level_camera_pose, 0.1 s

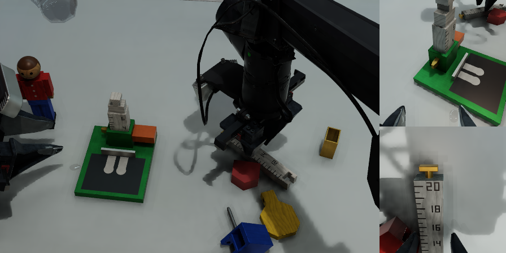R 98 593 452, 1 100 -2, 72 0 70, 29. L -196 568 447, 84 41 35, 39 -1 -92, 44. Camera 623, 0 77 63, 100 0 0
R524648363501600498572500570029 L451642362584541535539499408044

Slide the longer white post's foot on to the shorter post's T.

R524650364500600499571500570029 L451642362584541535539499408045
